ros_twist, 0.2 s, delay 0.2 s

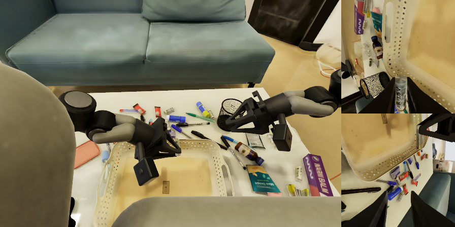R 354 -108 174, 1 79 -61, 16 60 78, 29. L 297 45 136, -1 -76 -65, -12 65 -75, 14. Base. Camera 65 61 521, 69 -1 -72, 0 -100 1

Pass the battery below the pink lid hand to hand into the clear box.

right_twist: {linear: {x: -0.005, y: 0.098, z: -0.025}, angular: {x: 0.12, y: -0.15, z: 0.09}}
right_gripper: {position: 0.030}
left_twist: {linear: {x: 0.013, y: -0.105, z: 0.002}, angular: {x: -0.26, y: -0.11, z: -0.10}}
left_gripper: {position: 0.000}
cmd_vel: {linear: {x: 0.000, y: 0.000}, angular: {z: 0.00}}
